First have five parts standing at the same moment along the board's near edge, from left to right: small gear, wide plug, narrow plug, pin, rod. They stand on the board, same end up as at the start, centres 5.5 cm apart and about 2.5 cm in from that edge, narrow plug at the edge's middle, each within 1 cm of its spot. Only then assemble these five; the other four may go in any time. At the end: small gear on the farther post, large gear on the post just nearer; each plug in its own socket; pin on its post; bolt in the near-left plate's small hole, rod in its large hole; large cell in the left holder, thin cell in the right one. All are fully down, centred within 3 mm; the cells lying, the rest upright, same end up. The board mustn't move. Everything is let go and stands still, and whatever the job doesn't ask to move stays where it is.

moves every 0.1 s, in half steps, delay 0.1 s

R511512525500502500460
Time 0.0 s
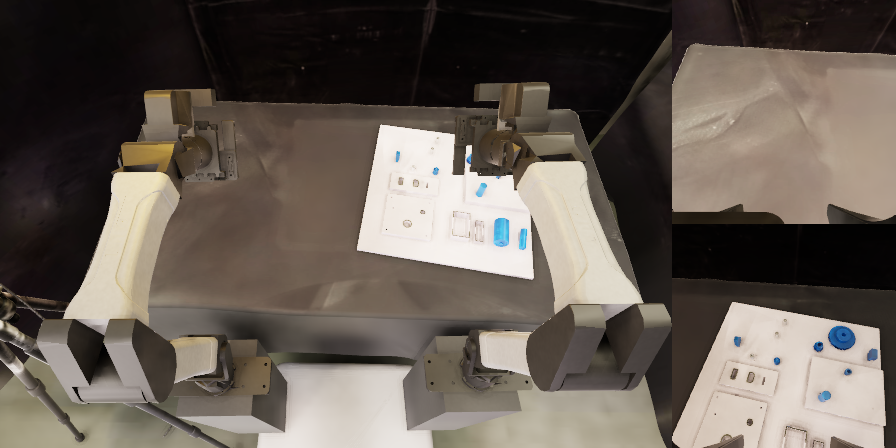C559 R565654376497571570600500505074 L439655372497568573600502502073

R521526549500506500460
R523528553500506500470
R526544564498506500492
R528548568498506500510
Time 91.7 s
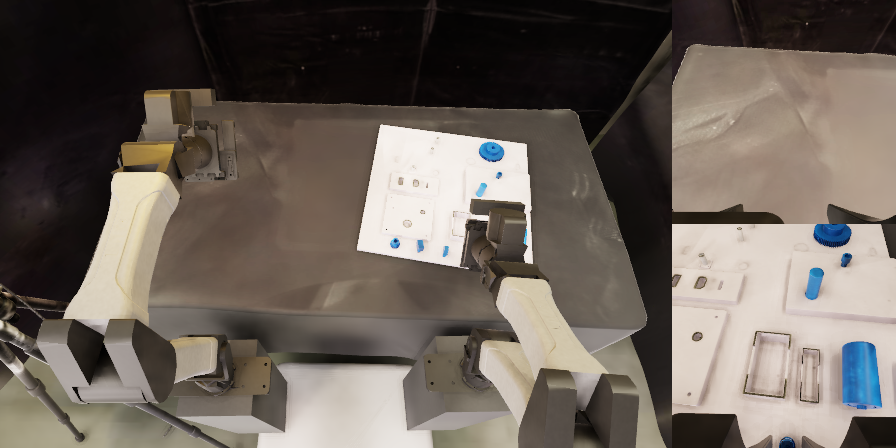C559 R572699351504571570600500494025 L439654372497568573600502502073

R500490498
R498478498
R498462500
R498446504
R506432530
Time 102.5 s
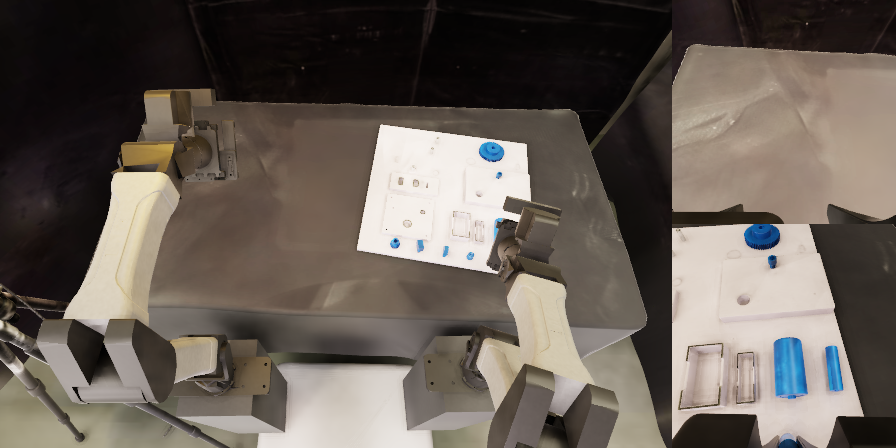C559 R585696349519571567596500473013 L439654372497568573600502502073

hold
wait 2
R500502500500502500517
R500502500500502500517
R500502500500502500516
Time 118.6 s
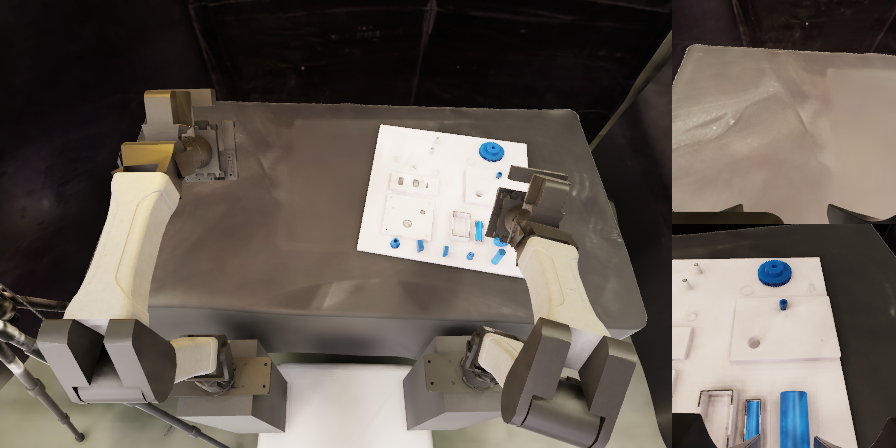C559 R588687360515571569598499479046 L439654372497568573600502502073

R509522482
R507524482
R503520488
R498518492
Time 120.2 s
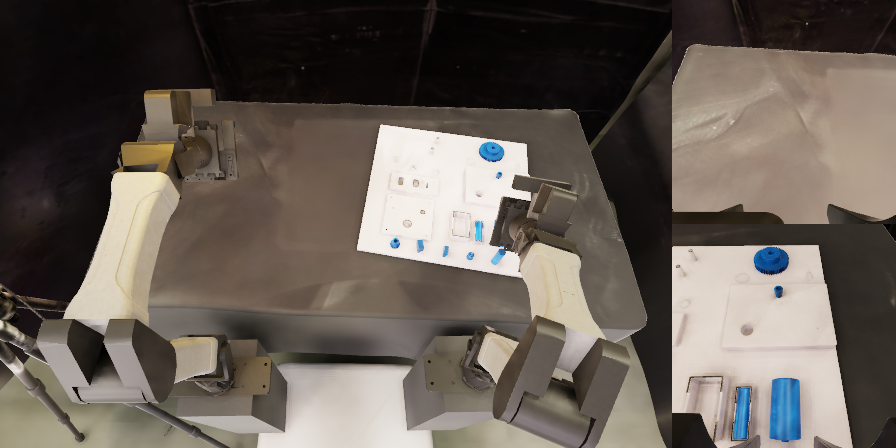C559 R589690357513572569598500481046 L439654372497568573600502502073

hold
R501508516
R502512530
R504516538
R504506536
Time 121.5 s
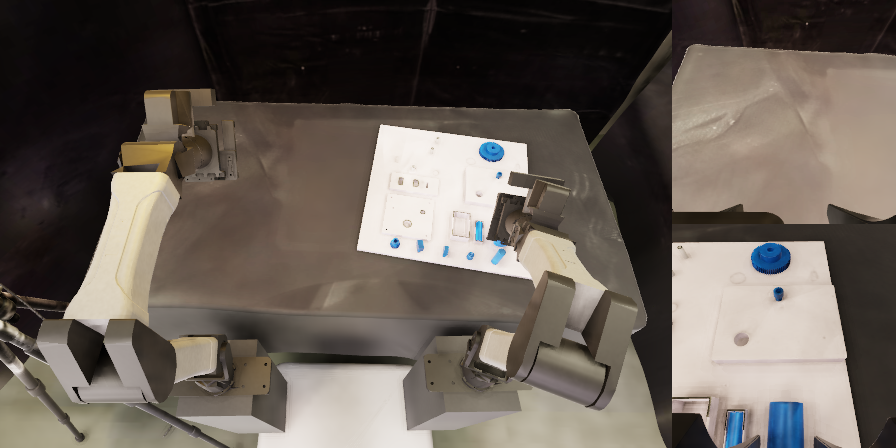C559 R591697364512572568598500482046 L439654372497568573600502502073

R500508506
R498504502
R498504502
R498506500
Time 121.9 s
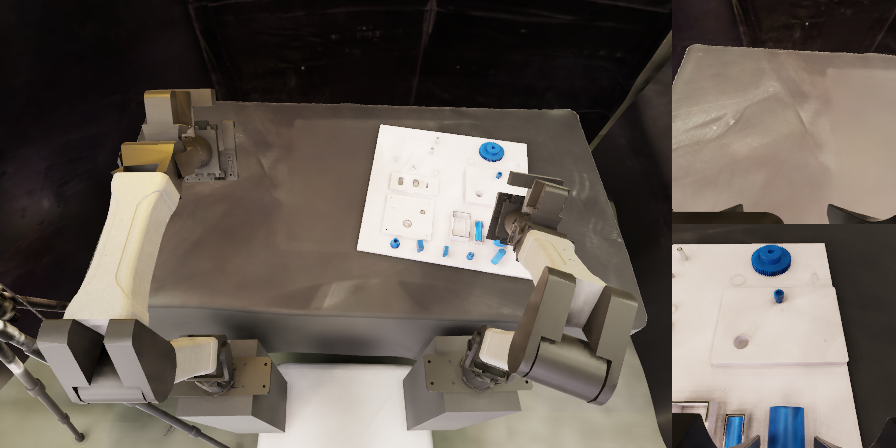C559 R591697365512571569598500482046 L439654372497568573600502502073

R498506500
R500506500
R500504500
hold
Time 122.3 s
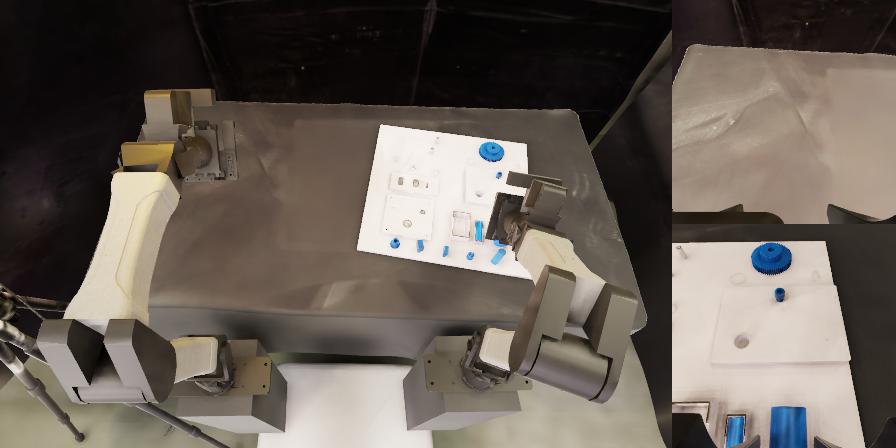C559 R590698365513572568598500481046 L439654372497568573600502502073

hold
hold
hold
R500500500502498500460
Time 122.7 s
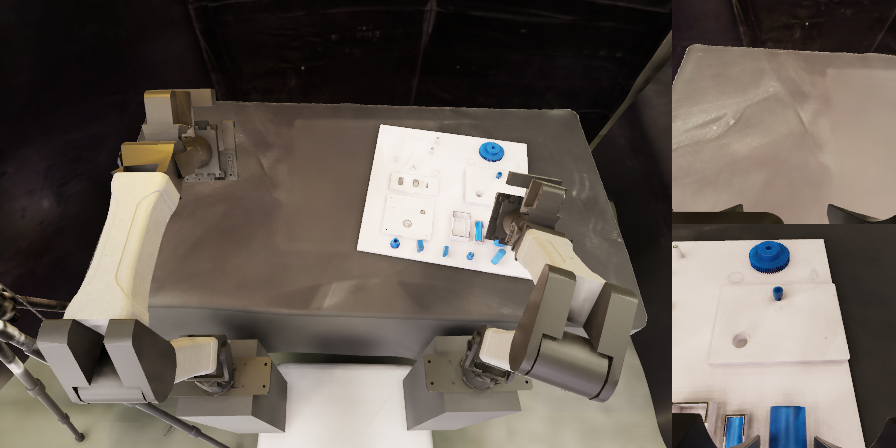C559 R590698365513572568598500481046 L439654372497568573600502502073

R500498500502498500460
R500500500500498500467
R502500500500500500472
R502500500500500500472
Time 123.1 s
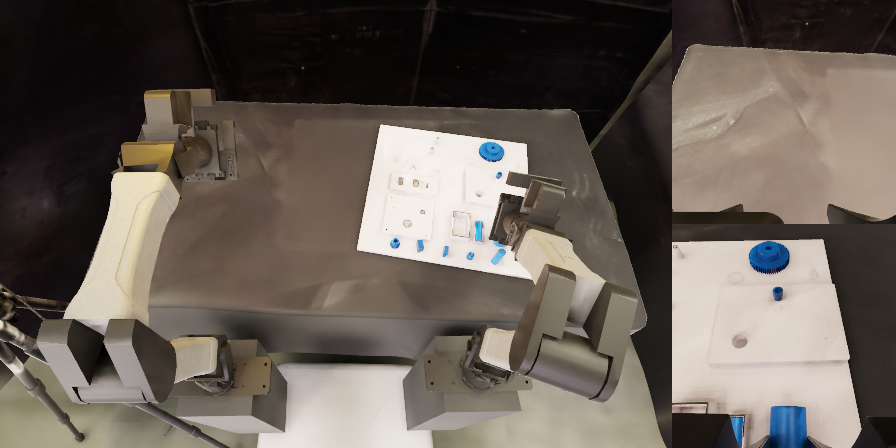C559 R591698365513572568598500481029 L439654372497568573600502502073

R500500500500500500472
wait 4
R500490500
R500478500
R500466500
R500452500
R482438505504498500490
R463430510504496500490
R435442512504496500490
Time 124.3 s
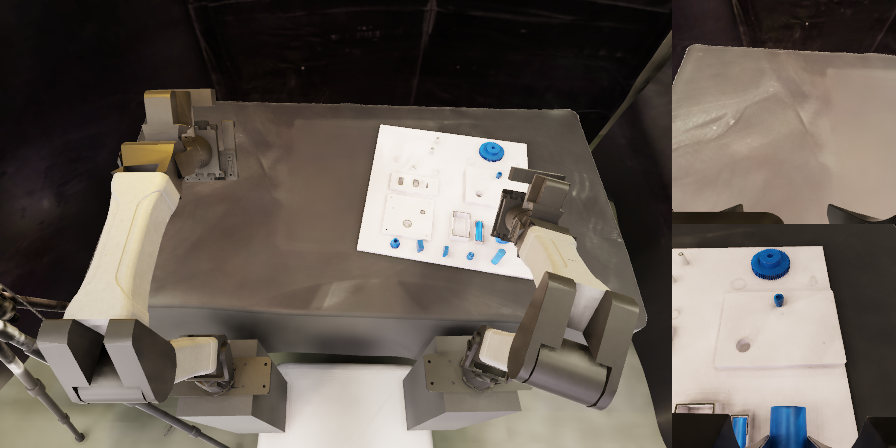C559 R589693365513572569598500482029 L439654372497568573600502502073

R421458514502498502490
R434474506
R448484505500506502490
R460484508502510500490
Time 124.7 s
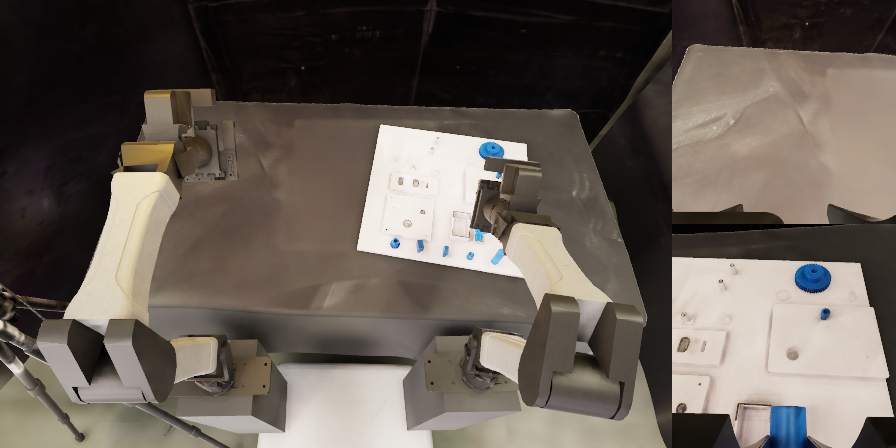C559 R577689368508571570599501488029 L439654372497568573600502502073

R463484512504508500490
R469484512504508500490
R477486513504508500490
R483486513504508500490
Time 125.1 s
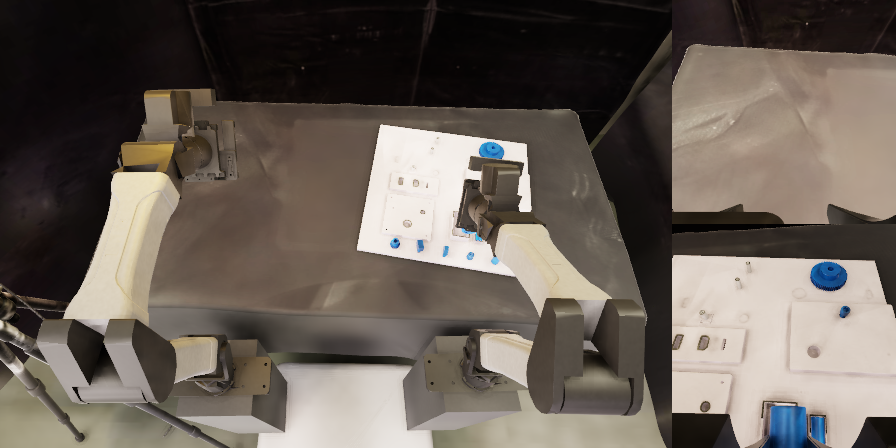C559 R570689368508571570599501488029 L439654372497568573600502502073

R491490514506506500490
R499494514506506500490
R501498514506506500490
R499504510504504500490
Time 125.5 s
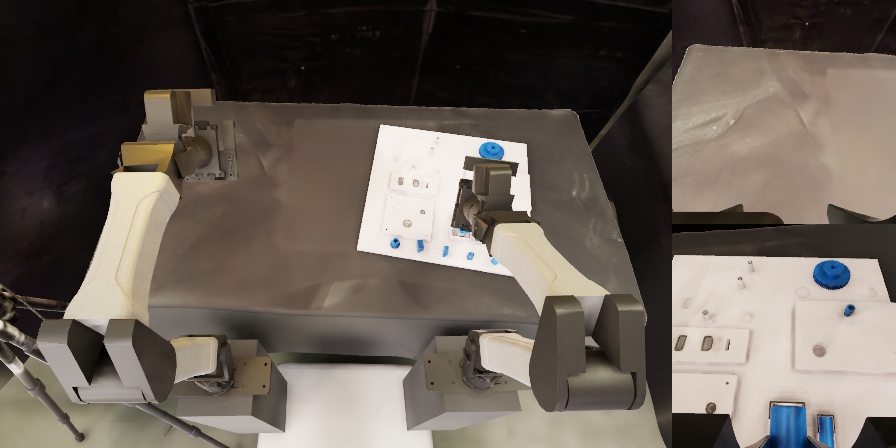C559 R568690369509571570599501486029 L439654372497568573600502502073

R500508506
R500508504
R500506502
hold
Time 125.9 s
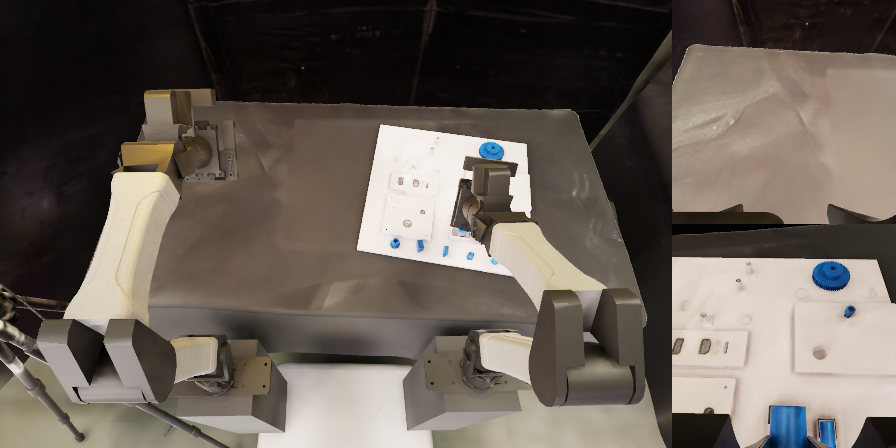C559 R569691369510571570599501486029 L439654372497568573600502502073

hold
hold
hold
hold
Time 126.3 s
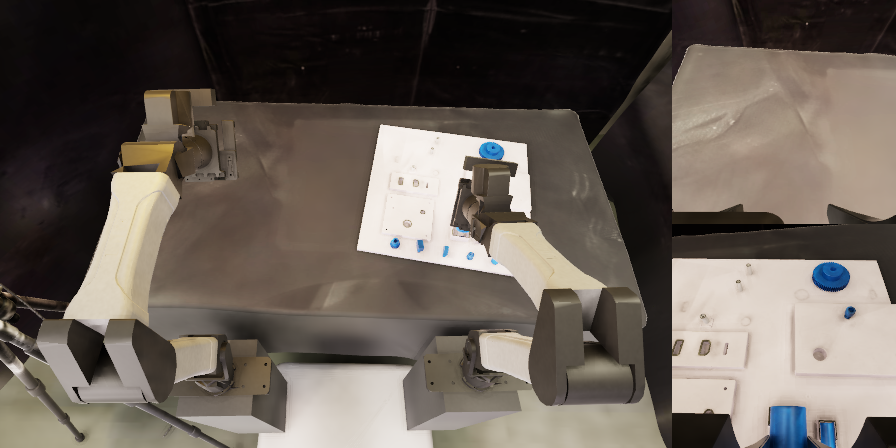C559 R569691370510570571599501486029 L439654372497568573600502502073

hold
hold
hold
hold
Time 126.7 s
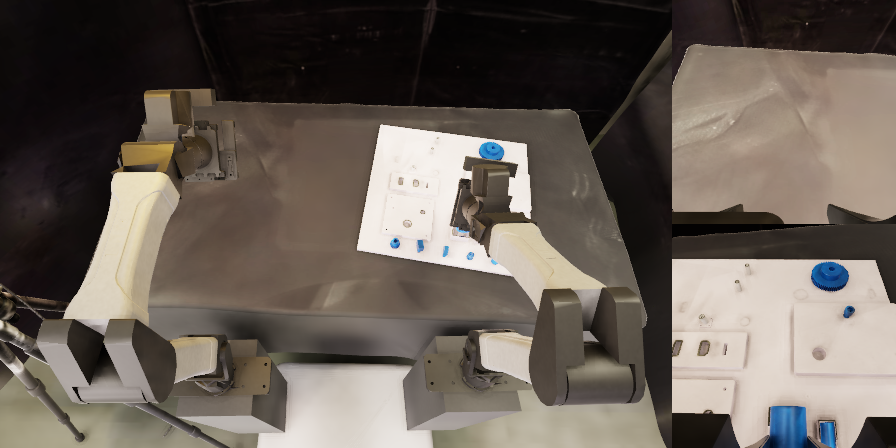C559 R569691370510570571599501485029 L439654372497568573600502502073

R500506498498500500490
R500512496494498500490
R500512496
R500512496
R500508498496498500490
R500510496
